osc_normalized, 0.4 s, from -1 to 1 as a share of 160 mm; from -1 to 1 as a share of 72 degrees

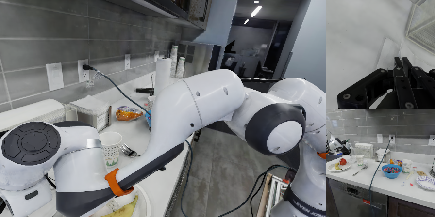R 673 599 53, 65 6 -76, 55 -73 41, 9. Camera 182 647 487, 51 -76 -40, -79 -60 13

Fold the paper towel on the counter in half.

[0.002, -0.001, 0.001, 0.005, 0.000, 0.000, 0.24]
